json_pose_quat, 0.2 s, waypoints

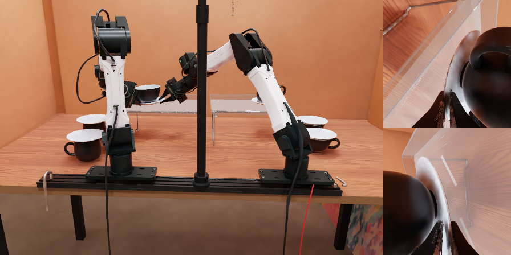R 426 188 163, 25 79 -56, -11 -55 -83, 6. L 389 279 159, 70 -44 -57, 48 -31 82, 7. Camera -806 8 443, 95 5 -31, 5 -100 0
{"right": {"position": [0.426, 0.188, 0.163], "rotation": [0.463, -0.875, 0.110, -0.085], "gripper": 0.006}, "left": {"position": [0.389, 0.279, 0.159], "rotation": [0.405, 0.776, 0.428, 0.226], "gripper": 0.007}}

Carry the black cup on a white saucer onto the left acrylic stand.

{"right": {"position": [0.423, 0.187, 0.148], "rotation": [0.448, -0.887, 0.106, -0.049], "gripper": 0.000}, "left": {"position": [0.390, 0.278, 0.160], "rotation": [0.399, 0.786, 0.424, 0.208], "gripper": 0.000}}
